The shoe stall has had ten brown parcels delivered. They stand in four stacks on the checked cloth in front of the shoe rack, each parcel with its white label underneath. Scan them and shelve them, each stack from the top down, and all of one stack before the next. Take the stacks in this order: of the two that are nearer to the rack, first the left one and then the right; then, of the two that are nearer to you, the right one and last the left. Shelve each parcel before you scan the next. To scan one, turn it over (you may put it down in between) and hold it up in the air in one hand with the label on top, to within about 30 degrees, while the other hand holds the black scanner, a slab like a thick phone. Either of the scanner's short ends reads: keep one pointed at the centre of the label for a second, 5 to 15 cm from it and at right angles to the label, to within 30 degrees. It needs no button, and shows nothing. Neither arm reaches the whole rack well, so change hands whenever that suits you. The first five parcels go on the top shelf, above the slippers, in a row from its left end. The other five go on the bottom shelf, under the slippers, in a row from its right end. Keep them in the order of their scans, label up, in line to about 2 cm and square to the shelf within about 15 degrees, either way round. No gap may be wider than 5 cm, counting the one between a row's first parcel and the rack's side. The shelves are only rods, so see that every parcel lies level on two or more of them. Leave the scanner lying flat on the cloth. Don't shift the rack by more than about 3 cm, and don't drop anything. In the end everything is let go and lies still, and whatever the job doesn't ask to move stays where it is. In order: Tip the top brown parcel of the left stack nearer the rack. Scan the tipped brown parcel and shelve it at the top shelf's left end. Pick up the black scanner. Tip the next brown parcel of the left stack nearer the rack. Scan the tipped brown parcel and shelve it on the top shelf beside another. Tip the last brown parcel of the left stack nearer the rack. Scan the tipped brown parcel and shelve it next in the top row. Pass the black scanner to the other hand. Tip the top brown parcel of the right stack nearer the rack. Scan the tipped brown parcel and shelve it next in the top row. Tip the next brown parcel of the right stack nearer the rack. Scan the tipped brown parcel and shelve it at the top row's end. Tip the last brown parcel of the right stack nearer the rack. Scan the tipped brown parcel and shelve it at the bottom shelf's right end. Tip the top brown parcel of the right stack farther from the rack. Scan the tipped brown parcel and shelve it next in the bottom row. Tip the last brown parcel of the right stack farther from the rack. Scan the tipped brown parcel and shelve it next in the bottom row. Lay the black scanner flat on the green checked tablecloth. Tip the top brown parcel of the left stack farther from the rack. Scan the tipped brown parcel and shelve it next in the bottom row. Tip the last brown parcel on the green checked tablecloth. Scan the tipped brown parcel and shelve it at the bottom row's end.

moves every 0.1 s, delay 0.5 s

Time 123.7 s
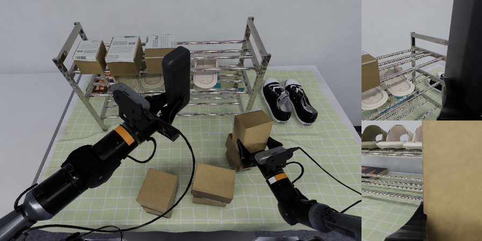C555 R552640334470508595595499530081 L495587329569498573573499431024

R500505500
R500503500
R500503500499500500514
R500503500499500500514
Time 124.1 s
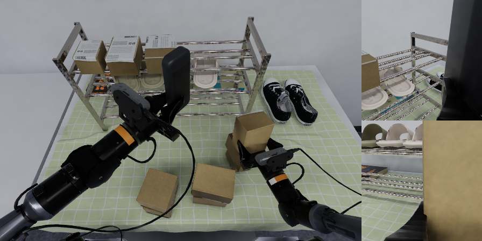C555 R552641334470508595595499530081 L495587329569498573573499431024

R499497501501500500508
R498482504507500502500
R498481504507500502500
R499483504507500502500
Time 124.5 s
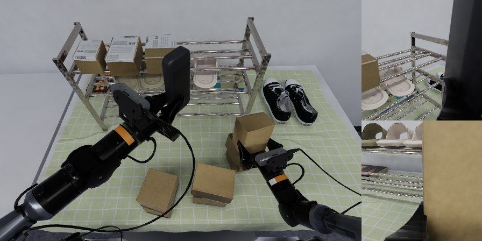C555 R552643333470511595595499530087 L495587329569498573573499431024

R499486503504500501500
R499490502500500500500
R499491502495500498500
R499492502490500497500
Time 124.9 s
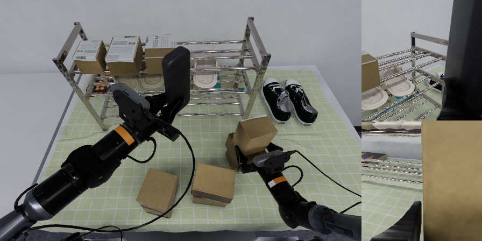C555 R552646333471516594595499530094 L495587329569498573573499431024

R500491502486500496500
R499491502484500495500
R500491501482500494500
R500491500481500494500
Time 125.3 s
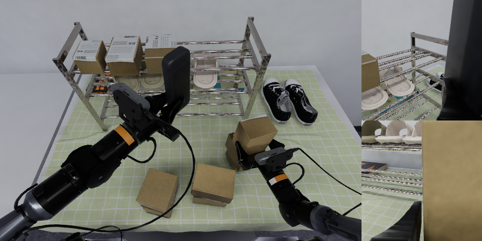C555 R552641334471512595595499530094 L495587329569498573573499431024

R502495500479501493500
R504499500477502492500
R502504498475501492500
R500507496474500493500
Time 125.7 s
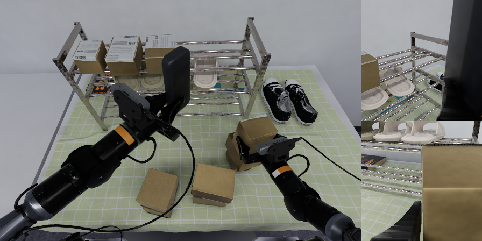C555 R552635335472525593595499530094 L495587329569498573573499431024

R499510495474499492500
R498512495473498492500
R500512495473499492500
R500512495473499492500
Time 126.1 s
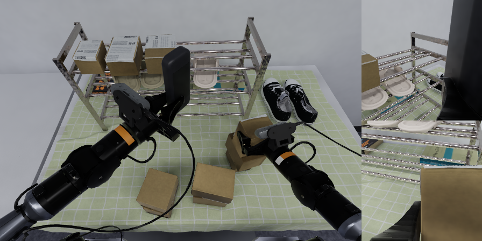C555 R552631337475546585596499529094 L495587329569498573573499431024

R500512495473500492500
R500512495473500492500
R501512495474500492500
R502511494475500492500
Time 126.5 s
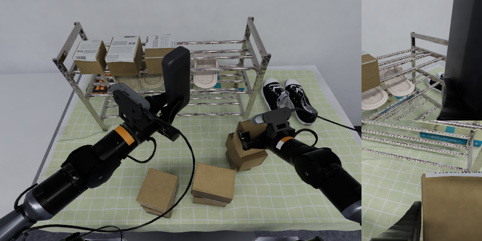C555 R551632337478569570595500530094 L495587329569498573573499431024

R502510494479500493500
R502509494484501495500
R503507494490501497466
R503506495494501498466
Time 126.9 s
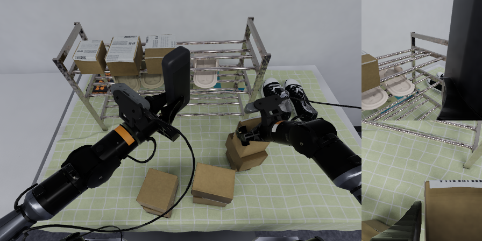C555 R551634337484586549595500531094 L495587329569498573573499431024

R502505496495501498480
R502505496496500498480
R502505496496501499481
R502505496497500499490
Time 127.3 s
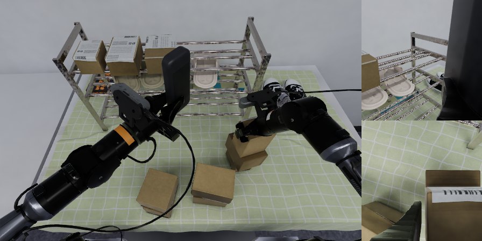C555 R551635337488593534595501531082 L495587329569498573573499431024

R502505496497500499490
R501504496
R501503497
R501503498
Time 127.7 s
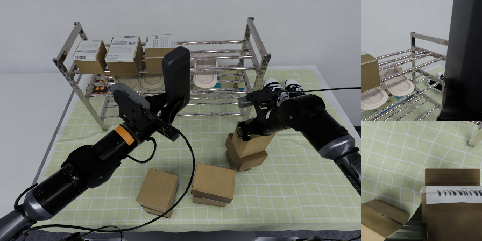C555 R551635337488594533595501531081 L495587329569498573573499431024

R501503498
R501502498
R501502498
R500502498
R500502498
R500502499
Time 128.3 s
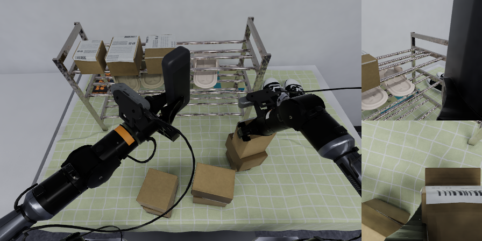C555 R551635336489594532595501531081 L495587329569498573573499431024

R501502499
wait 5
R500495500502500500490
R499490500504500501490
R499479501510500503490
R500468502516500505490
R497465505523500507490
R494463511529500509490
R491464516534499511490
R491466517535499511490
R491466514536498511490
R491465511536498512490
R493462508536498512490 L506498503499501500490
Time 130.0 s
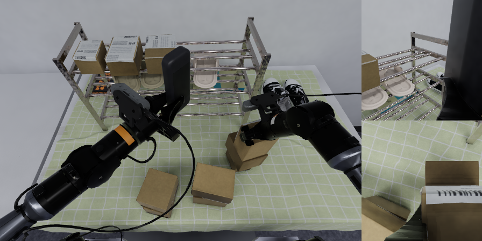C555 R551633333486591540595501531081 L495587329569498573573499431024

R493461505536498512490 L512497507
R493461504535498512490 L523494514497502498490
R492460504534498512490 L531491518496503497490
R493460506528498510490 L528492514496503497490
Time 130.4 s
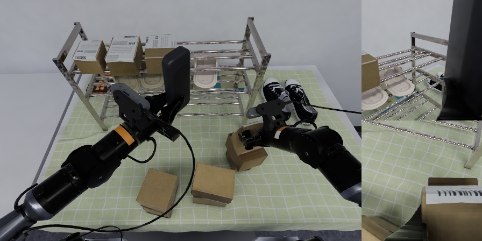C555 R550631333479576562595500533081 L495587329569498573573499431024

R490461512527498510490 L531493513495504497490
R488462518528498510490 L534494514495504497490
R488462519527498510490 L533494513495504496490
R487465520526498510490 L535497514495504497490
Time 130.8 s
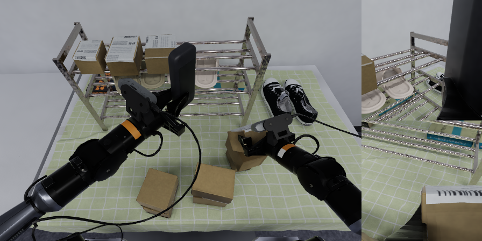C555 R549630332472556578594499534081 L500586334569499572572498431024

R485466520526497511490 L537499514494504497490
R485467518525497510490 L534499512495504497490
R486466514524498510490 L531500509496503497490
R488465510523498510490 L527500507496503497490
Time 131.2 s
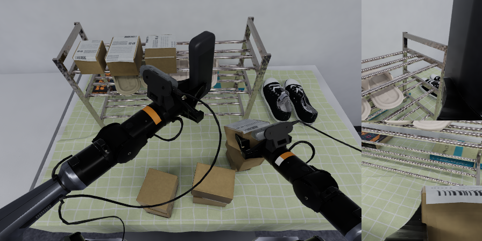C555 R547629334468541586593498536081 L511585340572501570570492429024

R491465507522498509490 L523498505496503497490
R494465506521499509490 L519497503497502497490
R495466505519499508490 L515497501498502497490
R495466503519499508490 L513496499498502498490
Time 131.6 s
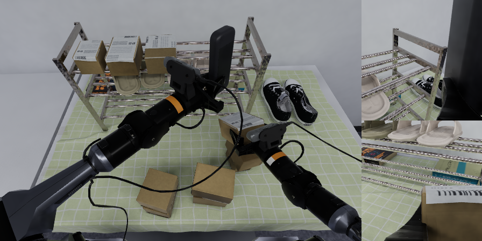C555 R543630339464527589593498538081 L522587345574503568567487427024

R495466501519499508490 L511495498499502498490
R495466500520499509490 L510494498
R496466500520499509490 L509494498499502498490
R498466500519499508490 L508494498
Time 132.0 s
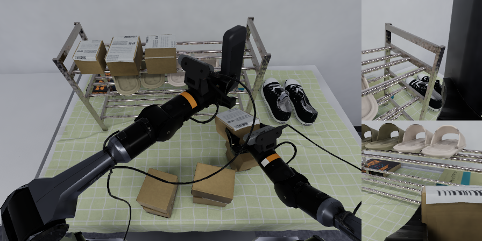C555 R541630340462516591592498539081 L529589348575505566566483427024

R499466499518499508490 L505494497
R499467497518499508490 L503494495
R498467497516499507490 L502493495
R498467498515499507490 L502492495
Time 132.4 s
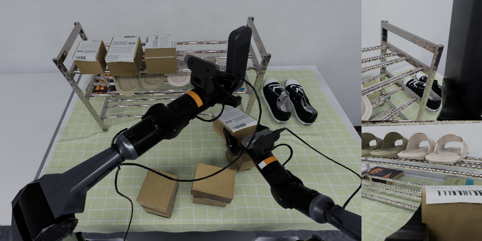C555 R539631340460508591591499540081 L532590349575505566565482426024

R499467499513500506490 L502492495
R499468499512500506490 L502493495
R500469499512500505490 L501494495
R501469500512500505490 L500496497
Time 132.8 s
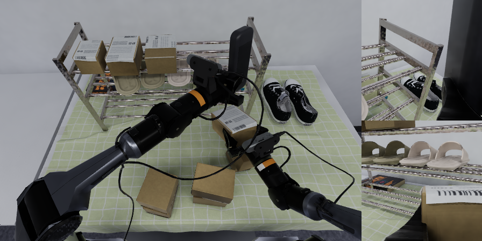C555 R539630340459501591591499541081 L533591349576505565565480427024

R501472500511500505490 L499496498
R501477500508500504490 L499496499
R500485500505500502490 L499496499
R500492500 L499497499
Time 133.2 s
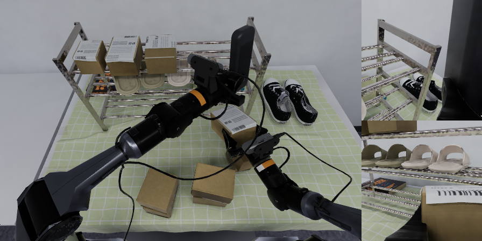C555 R538629339459498591591499541081 L534590349576505565564480426024

R500497500 L499498499
L499498500
hold
hold
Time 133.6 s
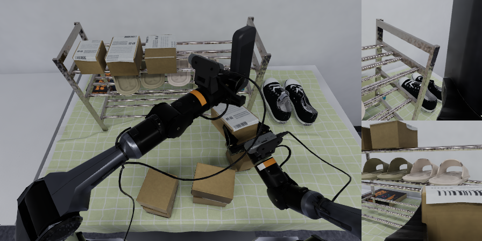C555 R538623339459489590591499541081 L534590348576505564564480426024

hold
R498494504502501500490 L492498499500499500490
R496488509504502500490 L485495498501498500490
R492478515506503500490 L472492496502497501490
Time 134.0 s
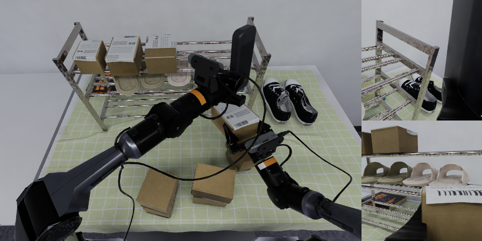C555 R538622339459489590591499541081 L534589348576505564564480426024

R490473520507504501490 L463492496502495502490
R489473521506504501490 L460493497502495502490
R488475520505505501490 L459495496502494503490
R486475520504506501490 L458497494502494503490
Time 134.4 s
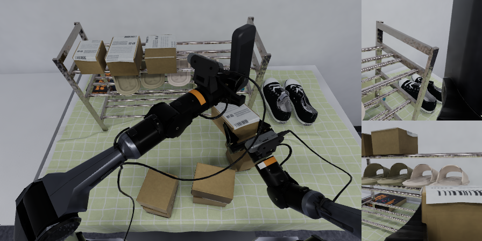C555 R538620340459486590591497541081 L533588347576504564564480426024

R484474521504507501490 L457499493502494504490
R489485516502505500490 L470502496501496503490
R485487514502506500490 L470503495501495503490
R479486515501508501490 L467506493502495504490
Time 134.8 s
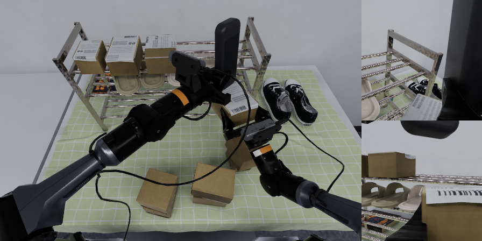C555 R535608346464475590593495536081 L520582345573502568567482428024

R475481517502510502490 L461507490502494504490
R483487512501508501490 L471505493501495504490
R481492510499509500490 L471506492501495504490
R475494510498509501490 L467509490501494504490
